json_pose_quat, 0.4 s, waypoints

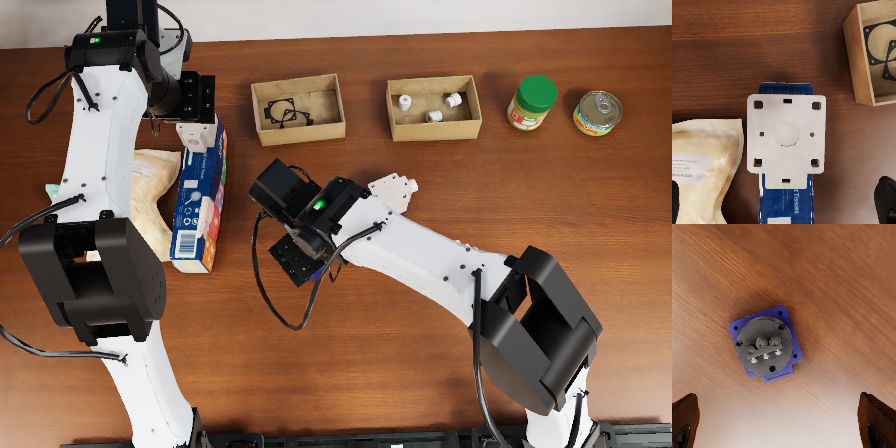R 296 73 94, 20 13 -97, 62 -79 2, 75. L 497 265 179, 35 -2 -94, -6 -100 0, 89. Camera 19 37 900, 36 0 -93, -3 -100 -1
{"right": {"position": [0.296, 0.073, 0.094], "rotation": [0.029, -0.938, -0.325, -0.115], "gripper": 0.075}, "left": {"position": [0.497, 0.265, 0.179], "rotation": [0.007, 0.984, -0.029, 0.177], "gripper": 0.089}}

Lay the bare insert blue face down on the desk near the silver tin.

{"right": {"position": [0.289, 0.075, 0.074], "rotation": [0.033, -0.941, -0.320, -0.103]}, "left": {"gripper": 0.090}}
